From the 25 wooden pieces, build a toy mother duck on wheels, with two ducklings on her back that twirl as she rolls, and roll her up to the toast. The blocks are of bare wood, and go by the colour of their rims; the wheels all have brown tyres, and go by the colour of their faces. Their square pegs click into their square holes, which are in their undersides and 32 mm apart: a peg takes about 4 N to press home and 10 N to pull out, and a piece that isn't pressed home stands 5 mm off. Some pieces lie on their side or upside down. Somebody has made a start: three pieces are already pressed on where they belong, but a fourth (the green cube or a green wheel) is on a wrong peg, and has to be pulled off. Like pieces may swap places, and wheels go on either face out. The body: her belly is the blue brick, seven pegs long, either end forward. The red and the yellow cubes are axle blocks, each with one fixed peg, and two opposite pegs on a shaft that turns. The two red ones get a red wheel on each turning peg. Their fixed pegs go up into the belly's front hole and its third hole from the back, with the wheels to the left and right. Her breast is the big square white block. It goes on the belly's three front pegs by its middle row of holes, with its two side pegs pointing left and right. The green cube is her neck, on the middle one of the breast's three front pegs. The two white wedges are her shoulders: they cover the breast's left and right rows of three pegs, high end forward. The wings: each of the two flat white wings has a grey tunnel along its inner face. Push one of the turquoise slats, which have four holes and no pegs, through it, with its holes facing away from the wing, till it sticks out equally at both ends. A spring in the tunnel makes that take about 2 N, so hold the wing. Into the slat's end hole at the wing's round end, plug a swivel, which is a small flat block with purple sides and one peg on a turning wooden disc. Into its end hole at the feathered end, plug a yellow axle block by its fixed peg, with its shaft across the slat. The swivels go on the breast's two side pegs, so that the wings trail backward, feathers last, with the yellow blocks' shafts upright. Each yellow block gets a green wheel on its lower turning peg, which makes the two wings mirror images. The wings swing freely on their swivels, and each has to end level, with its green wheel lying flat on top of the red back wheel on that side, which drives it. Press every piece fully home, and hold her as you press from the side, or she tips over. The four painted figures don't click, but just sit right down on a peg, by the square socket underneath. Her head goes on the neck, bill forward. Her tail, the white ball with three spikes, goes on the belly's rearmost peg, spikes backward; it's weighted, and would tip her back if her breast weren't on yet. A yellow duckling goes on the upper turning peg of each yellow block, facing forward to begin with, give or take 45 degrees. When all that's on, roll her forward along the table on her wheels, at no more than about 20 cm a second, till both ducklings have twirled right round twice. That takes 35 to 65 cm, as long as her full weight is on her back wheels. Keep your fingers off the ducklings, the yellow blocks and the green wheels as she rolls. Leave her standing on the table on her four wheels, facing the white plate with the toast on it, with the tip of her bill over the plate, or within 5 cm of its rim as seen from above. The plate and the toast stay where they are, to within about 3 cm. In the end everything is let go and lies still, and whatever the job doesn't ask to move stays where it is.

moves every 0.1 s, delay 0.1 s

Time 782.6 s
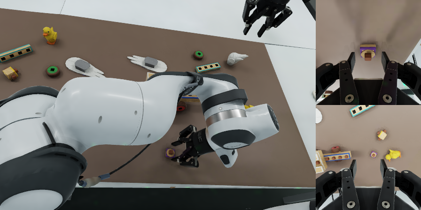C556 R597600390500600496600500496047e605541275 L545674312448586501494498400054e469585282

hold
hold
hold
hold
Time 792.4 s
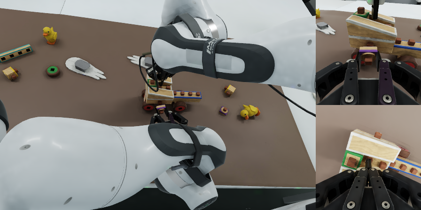C556 R529646366500600500590500543000e594542273 L531659347474532591596499528031e459562262

R501499499
hold
hold
hold
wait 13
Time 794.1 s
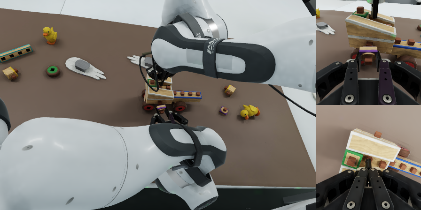C556 R529646365500600500590500543000e594541273 L532659348474532591596499528031e459563262

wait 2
R501503499
R501506499
R501508499
R501510500
R500512501
R499513502
R499517502
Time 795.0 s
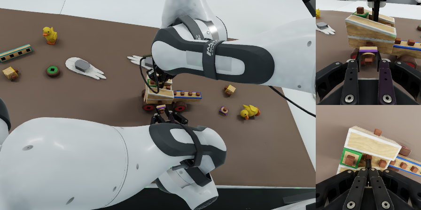C556 R530648365501600499590500543000e594541273 L532659348474532591596499528031e459563262

R499521501500499501500
R498519501
R498520501
R498523500499499500500
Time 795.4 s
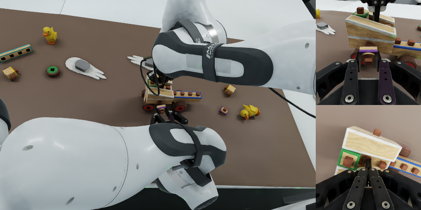C556 R530649365501600499590500543000e594541273 L532659348474532591596499528031e459563262

R498525499
R499528498498499500500
R499531498
R499534497
R499536497497499499500
R499536497497499499500
R499536497497499499500
R499536497497499499500
R499536497497499499500
R499536497497499499500
R499536497497499499500
R499536497497499499500
R499536497497499499500
R499536497497499499500
R499536497497499499500
R499536497497499499500
R499536497497499499500
R499536497497499499500
R499536497497499499500 L500500502
R499536497497499499500 L501500504501500500490
R499536497497499499500 L501500507
R499536497497499499500 L501500509
R499536497497499499500 L501501511
R499536497497499499500 L502501512
R499536497497499499500 L503501510
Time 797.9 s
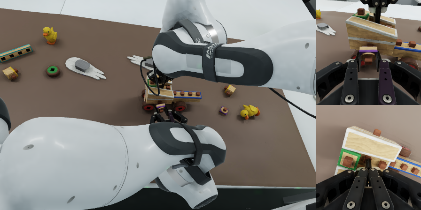C556 R530649365501600500590500543000e594541273 L531659349473531591596499529031e459563262

R499536497497499499500 L504501508
R499536497497499499500 L503501508
R499536497497499499500 L503501508
R499536497497499499500 L502501507
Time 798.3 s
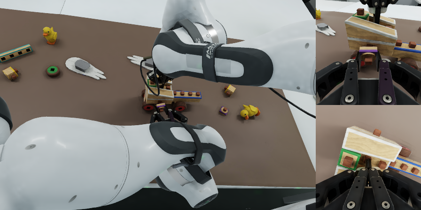C556 R530649365500600500590500543000e594541273 L531659350473531591596499529031e459563262

R499536497497499499500 L502501506
R499536497497499499500 L502501505
R500536497497499499500 L502501505
R500536497497499499500 L500499504498504500490
R500536497497499499500 L499497504496505500490
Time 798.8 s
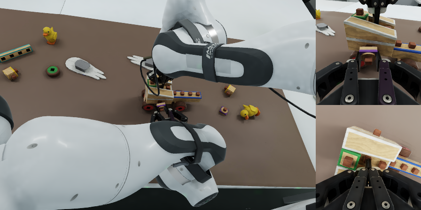C556 R530649365500600500590500543000e594541273 L532659350473531591596499528031e459563262

R500536497497499499500 L496495503495506500490
R500535497497499499500 L492492502494507500490
R499535497497500500500 L491491501495506500490
R499535497497500500500 L490491502496505500490
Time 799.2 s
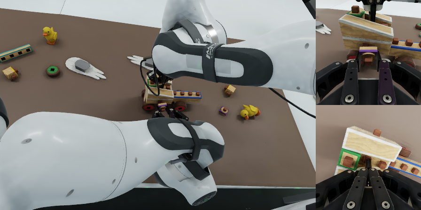C556 R530649365501600500590500543000e594541273 L533659350478535591597499524031e458562263

R499535497497500500500 L490491502498503501490
R500536496497500499500 L490491502
R500536496497500499500 L491491502
R500536496497500499500 L491491502
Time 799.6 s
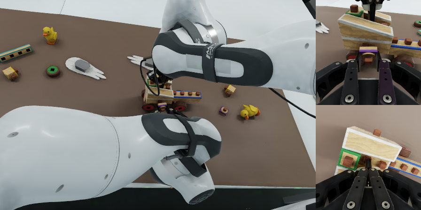C556 R530649365500600500590500543000e594541273 L533659350479537591597499523031e456560263

R500536496497500499500 L491491502
R500536496497500499500 L491491502
R500536496497500499500 L489490501499502501490
R500536496497500499500 L488489501498503501490
R500536496497500499500 L486488501497504501490
R500536496497500499500 L485487501496505501490
R500536496497500499500 L484486501495506501490
R500536496497500499500 L484486502495506501490
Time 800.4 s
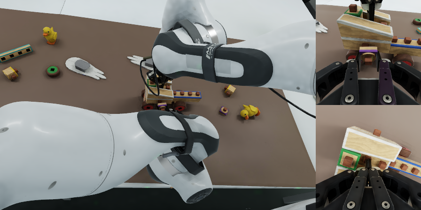C556 R530649365500600500590500543000e594541273 L533659350483540590598499519031e454559263

R500536496497500499500 L484486502494507501490
R500536496497499499500 L484486503494508501490
R500536496497499499500 L484486504494508500490
R500536496497499499500 L484486504493508500490
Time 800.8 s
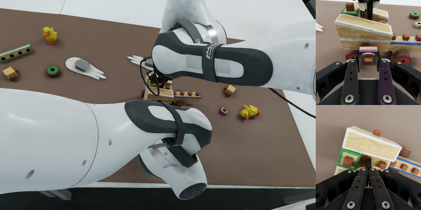C556 R530649365500600500590500543000e594541273 L533659350490547588599500512031e449556264

R500536496496499499500 L484486505496506501490
R500536496496500499500 L484487505498503501490
R500536496496500499500 L484487505
R500536496496500499500 L485488505
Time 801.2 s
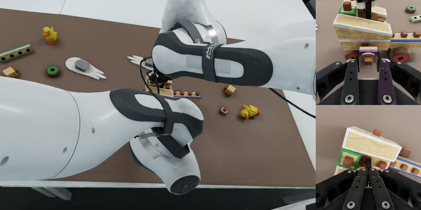C556 R530649365500600500590500543000e594541273 L532659350494551586600500507031e446553264

R500536496496500499500 L485488505
R500536496496500499500 L485488505
R500536496496499499500 L485488505
R500536496496499499500 L485488505
R500536496496500499500 L487490503
R500536496496500499500 L489491502
R500536496496500499500 L490492500
R500536496496499499500 L492494499
R500536496496499499500 L493496497
R500536496496500499500 L495497495
R500536496496500499500 L495497495
R500535496496500499500 L494497496
R500535497497500499500 L495496496
R500535497497500499500 L495496496
R500535497497500499500 L495496496
R500535497497500499500 L495496496
R500535497497500499500 L495497496
R500535497497500499500 L496498496
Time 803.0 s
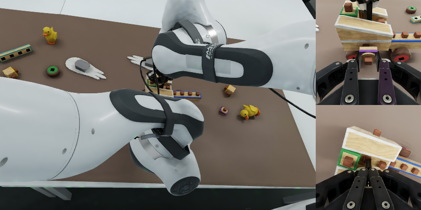C556 R530649365500600500590500543000e594541273 L532659349493550586600501507031e446553264

R500535497497500499500 L497499496
R500535497497499499500 L498498496
R500535497497499499500 L498497497
R500535497497499499500 L499497498
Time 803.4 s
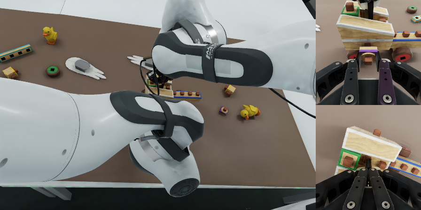C556 R530649365500600500590500543000e594541273 L531659349493550586600501507031e446553264

R500535497497499499500 L499498499
R500535497497499499500
R500535497497499499500
R500535497497499499500
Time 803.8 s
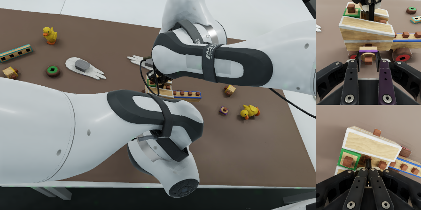C556 R530649365500600500590500543000e594541273 L531658349493550586600501507031e445553264

R500535497497500499500
R500535497497499499500
R500535497497500499500
R500535497497499499500
R500535497497499499500
R500535497497500499500
R500535497497500499500 L502501501
R500535497497499499500 L502501502
R500535497497499499500 L502501502
R500535497497499499500 L502502502
R500535497497499499500 L502502501
R500535497497500499500 L503502501
R500535497497499499500 L503502501
R500535497497499499500 L503502501
R500535497497499499500 L503502501
R500535497497499499500 L502501501
R500535497497499499500 L502501501
R500535497497499499500 L502501501
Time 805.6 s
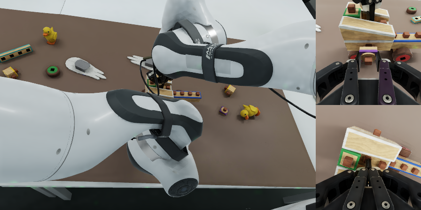C556 R530649365500600500590500543000e594541273 L531658349494550586600501507031e445553264

R500535497497499499500 L502501501
R500535497497499499500 L502501501
R500535497497499499500 L502501501
R500535497497499499500
R500535497497499499500
R500535497497500499500
R500535497497499499500
R500535497497499499500
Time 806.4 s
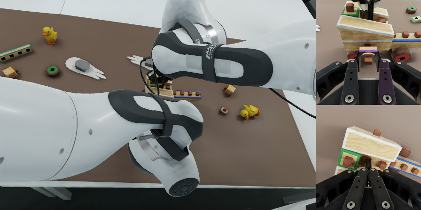C556 R530649365501600500590500543000e594541273 L531658349494550586600501507031e445553264

R500535497497500499500
R500535497497499499500
R500535497497499499500
R500535497497500499500
R500535497497500499500
R500535497497499499500
R500535497497499499500
R500535497497499499500 L499499500
R500535497497499499500
R500535497497499499500
R500535497497500499500
R500535497497500499500
R500535497497499499500
R500535497497499499500
R500535497497499499500
R500535497497499499500
R500535497497499499500
R500535497497499499500 L499499502500501501490
R500535497497499499500 L499498505
R500535497497499499500 L498498506
R500535497497499499500 L498498507
R500535497497500499500 L498498507
R500535497497500499500 L498498507
R500535497497500499500 L498498507
R500535497497499499500 L498498507
R500535497497499499500 L498498507
R500535497497499499500 L498498507
R500535497497499499500 L498498507
R500535497497499499500 L498498507
R500535497497499499500 L498498506
R500535497496500499500 L498499505
R500535497496500499500 L498499505500501505490
R500535497496499500500 L497500505499501510490
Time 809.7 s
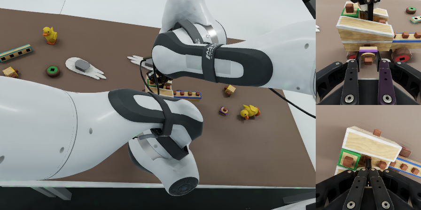C556 R530649365501600500590500543000e594541273 L531658349494550586600501506031e445553264

R500535497497499500500 L498501505499500508490
R500535497496499499500 L499501505500499504490
R500535497496499499500 L500500505500498496490
R500535497496499499500 L502499505500498490490
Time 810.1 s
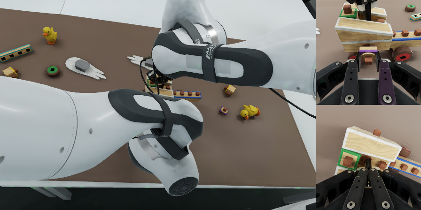C556 R530649365501600500590500543000e594541273 L531658349494550586600505504031e445553264

R500535497496499499500 L501498505501498489490
R500535497496500500500 L499496505501499490490
R500535496496500500500 L495496505500500498490
R500535497496500500500 L492496505499500506490
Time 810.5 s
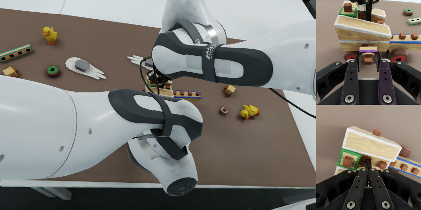C556 R530649365501600500590499543000e594541273 L533658350497550587600496506031e445553264

R500535497496500500500 L490497504499500511490
R500535496496500500500 L489498504499499515490
R500535496496500500500 L490500505499498511490
R500536496496500500500 L491501505499496505490
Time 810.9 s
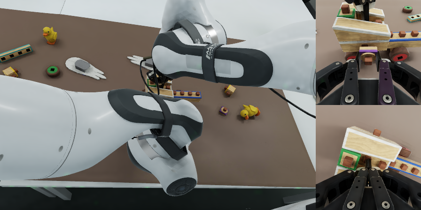C556 R530649365501600500590499543000e594541273 L532658350496550587600504502031e445553264

R500536496496500500500 L494502505499496497490
R500536496496500500500 L496503505500496490490
R500535496496500500500 L496501505500496491490
R500535496496500500500 L496500505500497495490
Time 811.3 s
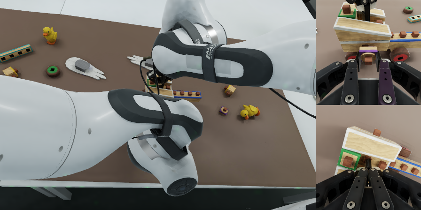C556 R530649365501600500590499543000e594541273 L532658350497550587600498505031e445553264

R500535496496500500500 L495499505500498501490
R500535496496500500500 L494499505499499504490
R500535496496500500500 L494499505499499504490
R500535496496500500500 L494499505499499504490
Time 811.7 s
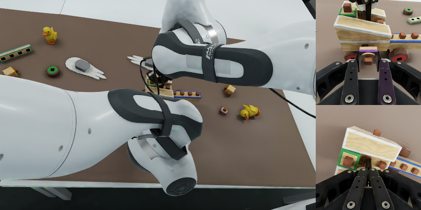C556 R530649365501600500590499543000e594541273 L532658350497550587600498505031e445553264

R500535496496500500500 L494499505499498503490
R500535496496500500500 L494499505499498503490
R500535496496500500500 L494499505499498503490
R500535496496500500500 L494499505499498503490
R500535496496500500500 L494499505499498503490
R500535496496500500500 L494499505499498503490
R500535496496500500500 L494499502499498503490
R500535496496500500500 L494499499499498503490
R500535496496500500500 L494499496499498503490
R500535496496500500500 L494499496499498503490
R500535496496500500500 L494499496499498503490
R500535496496500500500 L494499496499498503490
R500535496496500500500 L494499496499498503490
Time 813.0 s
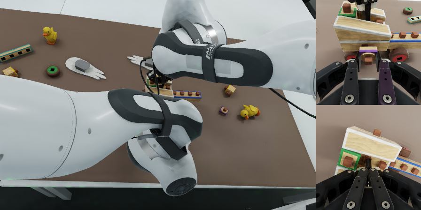C556 R530649365501600500590499543000e594541273 L532658350496550587600500504031e445553264

R500535496496500500500 L495499496
R500535496496500500500 L496500496
R500535496496500500500 L498500496
R500535496496500500500 L500499497
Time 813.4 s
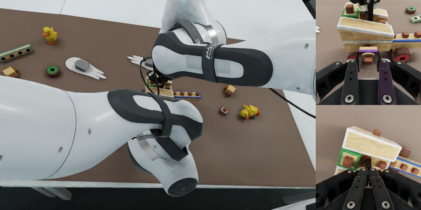C556 R530649365501600500590499543000e594541273 L531658349494550586600502506031e445553264

R500535496496500500500 L500499498
R500535496496500500500
R500535496496500500500
R500535496496500500500
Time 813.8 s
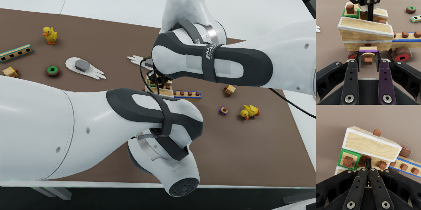C556 R530649365501600500590499543000e594541273 L531658349494551586600502506031e445552264

R500535496496500500500
R500535496496500500500 L500501496
R500535496496500500500 L500501494
R500535496496500500500 L499499486
R500535496496500500500 L496498479
R500535496496500500500 L487491470
R500535497496500500500 L479485465
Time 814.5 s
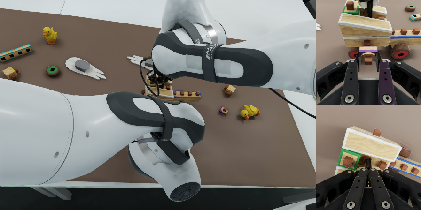C556 R530649365501600500590499543000e594541273 L531658344493551586600502506031e443551263

R500535497496500500500 L476483466
R500535497496500500500 L473480467
R500535497496500500500 L473481470
R500535497496500500500 L474483474
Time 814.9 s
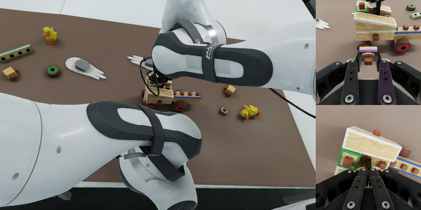C556 R530649365501600500590499543000e594541273 L525653335493551586600503506031e436547259

R500535497496500500500 L477486477
R500535497496500500500 L481489481
R500535497496500500500 L485492485
R500535497496500500500 L488493488
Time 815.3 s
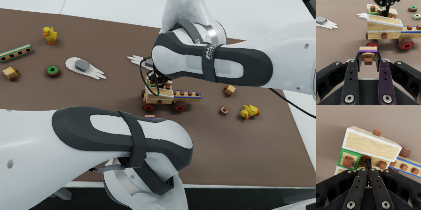C556 R530649365501600500590499543000e594541273 L520649330493551586600503506031e430544256

R500535497496500500500 L491494489
R500535497496500500500 L492495489
R500535497496500500500 L493495489
R500535497496500500500 L493495489
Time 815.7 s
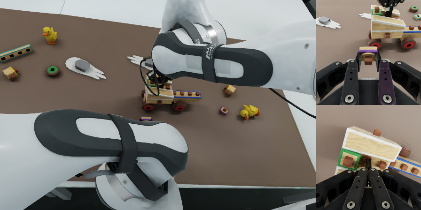C556 R530649365501600500590499543000e594541273 L517648327493551586600503506031e427543255

R500535497496500500500 L493494490
R500535497496500500500 L494495492
R500535497496500500500 L496496494
R500535497496500500500 L497497495
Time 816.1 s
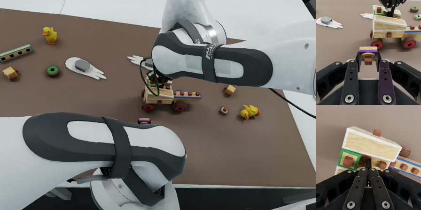C556 R530649365501600500590499543000e594541273 L516647326493551586600503506031e425543254

R500535497496500500500 L498498496
R500535497496500500500 L499499496
R500535497496500500500 L499499497
R500535497496500500500 L500499498
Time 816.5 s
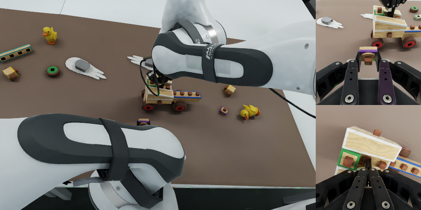C556 R530649365501600500590499543000e594541273 L516647325494551586600503506031e424543254

R500535497496500500500
R500535497496500500500
R500535497496500500500
R500535497496500500500
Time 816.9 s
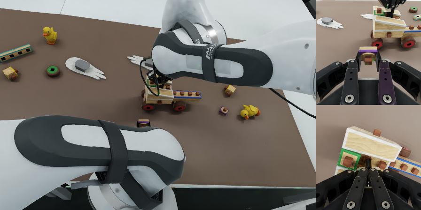C556 R530649365501600500590499543000e594541273 L515646325494550586600502506031e424542254

R500535497496500500500
R500535497496500500500
R500535497496500500500
R500535497496500500500
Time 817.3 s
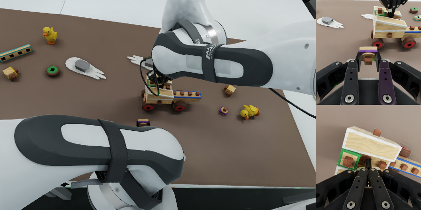C556 R530649365501600500590499543000e594541273 L515646325494550586600502506031e424543254

R500535497496500500500
R500535497496500500500
R500535497496500500500
R500535497496500500500 L506505506502498500490
R500535497496500500500 L512509512504496500490
R500535497496500500500 L521516521508493501490
R500535497496500500500 L532522530511491502490
R500535497496500500500 L541528535513490502490
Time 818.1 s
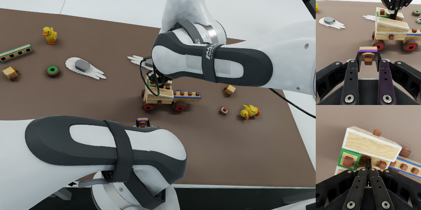C556 R530649365501600500590499543000e594541273 L516648328489547587599501513031e430545255

R500535497496500500500 L539526530511493502490
R500535497496500500500 L540525531511494502490
R500535497496500500500 L536520531511495501490
R500535497496500500500 L534514531511495501490
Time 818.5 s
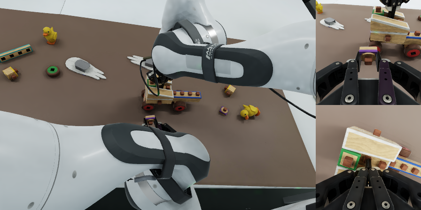C556 R530649365501600500590499543000e594541273 L523655335479540589598501522031e445552259

R500535497496500500500 L531511529510496501490
R500535497496500500500 L526508523508498501490
R500535497496500500500 L522506521507499501490
R500535497496500500500 L518504520506500501490
